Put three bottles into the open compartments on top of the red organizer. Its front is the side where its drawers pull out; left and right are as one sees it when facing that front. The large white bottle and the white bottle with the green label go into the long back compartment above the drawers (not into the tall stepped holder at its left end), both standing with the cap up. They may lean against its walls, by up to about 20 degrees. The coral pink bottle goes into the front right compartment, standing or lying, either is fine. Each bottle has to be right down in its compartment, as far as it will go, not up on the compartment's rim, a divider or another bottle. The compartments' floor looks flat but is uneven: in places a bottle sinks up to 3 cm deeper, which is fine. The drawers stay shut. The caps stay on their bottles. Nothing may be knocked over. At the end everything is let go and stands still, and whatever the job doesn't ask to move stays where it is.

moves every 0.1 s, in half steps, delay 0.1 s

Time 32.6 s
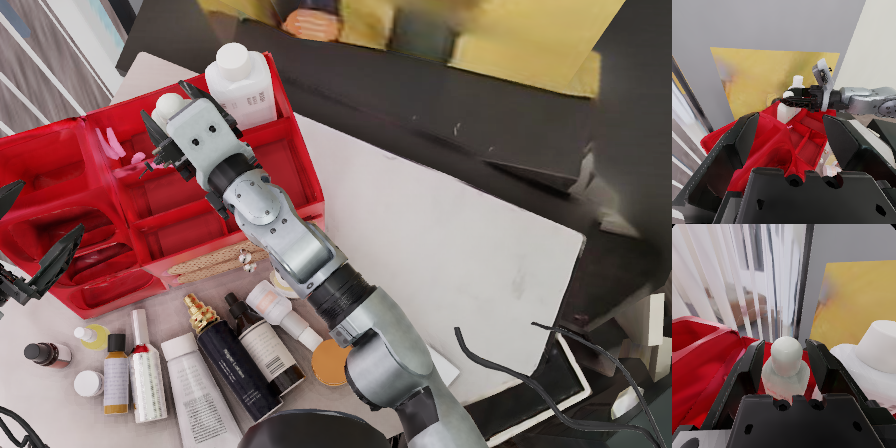C575 R448673329435510575576500565046e509669259 L428659294559508581581498441071e415681225

hold
hold
hold
R502500496
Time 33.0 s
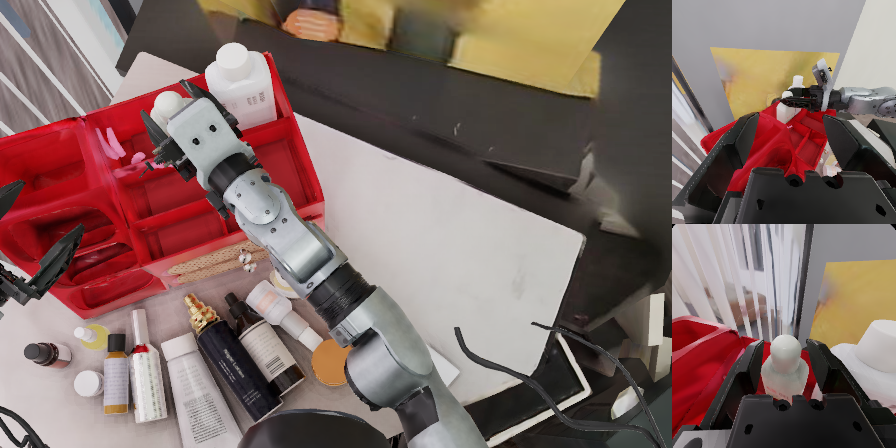C575 R448674329435510575576500565047e509669259 L428659294559508581581498441071e415681225

R506500492
R517496477
R530492465
R549486442498496498500
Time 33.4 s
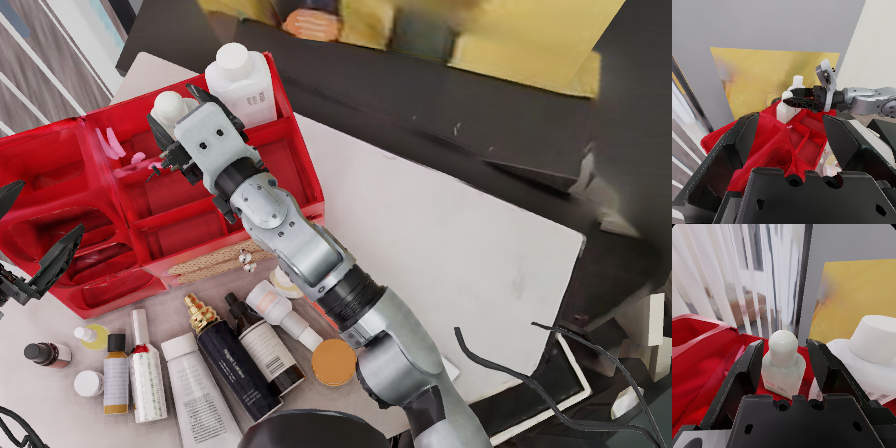C575 R451674328436510576576500565047e513673259 L428659294559508581581498441071e415681225

R562486423496490496500
R587498412491482490500
R599508405487476487500
R615518404481474483500
